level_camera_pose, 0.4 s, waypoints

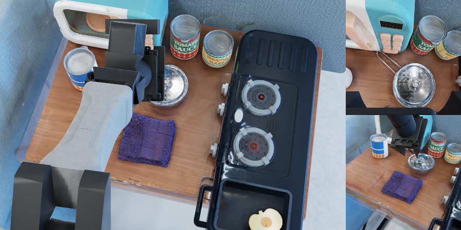R -52 780 385, 16 80 58, 99 -12 -10, 44. Camera 859, 0 92 39, 100 0 0
R487695346516580558599488490044

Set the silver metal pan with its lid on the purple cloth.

R487697360478560577587476543045
